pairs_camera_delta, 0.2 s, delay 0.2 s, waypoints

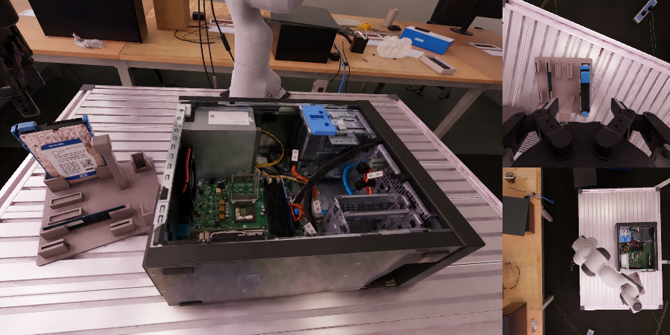R -359 -117 387, -8 68 73, -44 -68 59, 85. Camera 445, 9 -68 -72

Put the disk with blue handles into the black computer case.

position x=-1 y=+1 z=+0 rotation rx=-0.2 ry=+0.1 rz=+0.2
